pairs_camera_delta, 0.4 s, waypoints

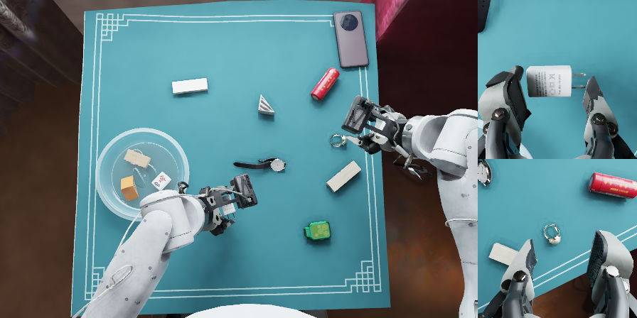R 262 -74 871, -50 -19 84, 43 -90 5, 56. L -32 117 919, 40 1 92, 33 93 -15, 58. Camera 992, 0 -15 -99

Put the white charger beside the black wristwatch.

R: position x=+8 y=+8 z=+35 rotation rx=-3.6 ry=+2.8 rz=-16.3 | L: position x=+18 y=-32 z=+20 rotation rx=+0.5 ry=+1.3 rz=+7.7 grip=-41
